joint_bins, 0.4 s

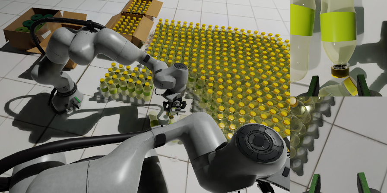R joints -27 -66 -15 -161 -17 124 5, 250 -628 384, 38 -28 -88, -56 -83 2, 52. L joints -57 42 4 -87 -20 130 93, 391 -220 78, -14 -16 -98, -73 68 0, 52. Camera -87 -467 953, 41 43 -81, 72 -69 0

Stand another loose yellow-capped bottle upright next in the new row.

128 128 128 128 128 128 128 146 130 140 124 131 127 139 130 146
